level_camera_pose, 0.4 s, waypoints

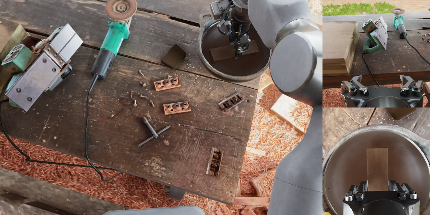R 239 807 551, 9 100 2, -23 0 97, 46. L -484 716 161, 27 59 76, 94 1 -34, 88. Camera 861, 0 92 40, 100 0 0
R560702388509600502477500597046 L379679290527559576594501466088

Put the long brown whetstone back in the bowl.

R559704388509600502477500597031
